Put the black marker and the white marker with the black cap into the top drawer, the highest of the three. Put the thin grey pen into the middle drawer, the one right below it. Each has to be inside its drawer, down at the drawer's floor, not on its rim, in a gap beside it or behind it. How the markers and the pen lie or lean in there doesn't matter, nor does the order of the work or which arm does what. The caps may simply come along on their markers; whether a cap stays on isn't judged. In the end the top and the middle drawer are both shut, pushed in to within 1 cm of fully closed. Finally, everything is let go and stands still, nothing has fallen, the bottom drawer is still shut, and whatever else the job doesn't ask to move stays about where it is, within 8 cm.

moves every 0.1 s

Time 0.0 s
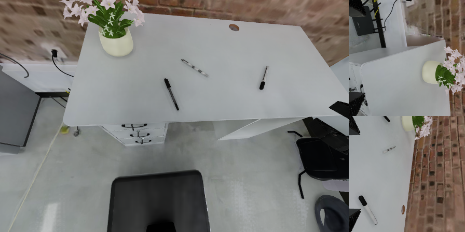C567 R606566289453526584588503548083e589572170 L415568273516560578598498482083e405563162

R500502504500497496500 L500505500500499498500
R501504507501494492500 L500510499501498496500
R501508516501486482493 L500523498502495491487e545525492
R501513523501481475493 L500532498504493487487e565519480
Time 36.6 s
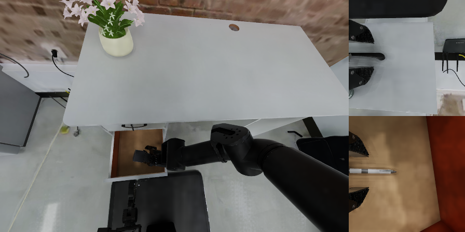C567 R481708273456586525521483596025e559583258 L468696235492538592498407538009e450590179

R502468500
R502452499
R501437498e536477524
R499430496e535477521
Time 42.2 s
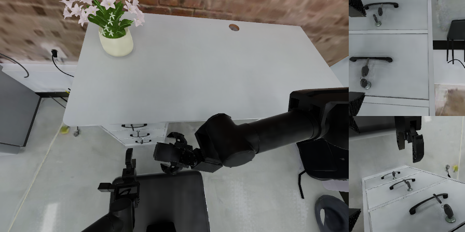C567 R506647270456586525521483596082e603551270 L464690277493537592497407537082e436593193

hold
hold
hold
hold
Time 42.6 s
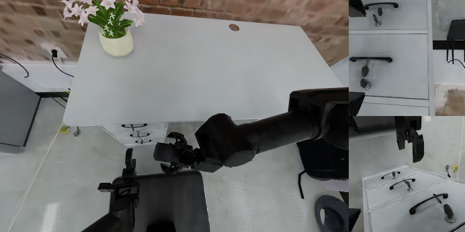C567 R506647270456586525521483596082e603551270 L463690277493537592497407537082e436593193

hold
hold
hold
hold
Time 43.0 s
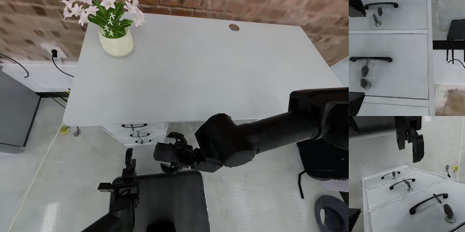C567 R506647270456586525521483596082e603551270 L463690277493537592497407537082e436593193

done
